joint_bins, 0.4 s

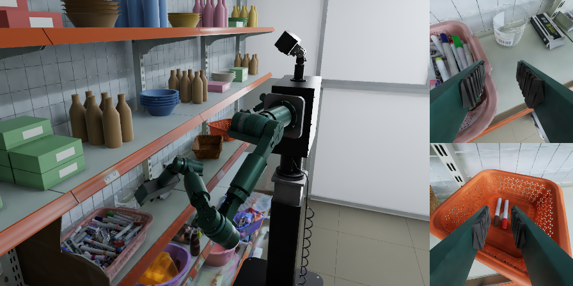R joints 104 -68 -27 -102 -148 -85 147, 458 -749 133, 81 -10 -58, -12 -99 -1, 28. L joints 87 37 -72 -121 -30 60 -34, 439 467 131, 63 -25 -73, -37 -93 0, 39. Camera -225 1396 779, 35 -87 -34, -93 -37 0

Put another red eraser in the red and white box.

128 128 128 128 128 128 128 89 147 117 112 133 115 111 138 126
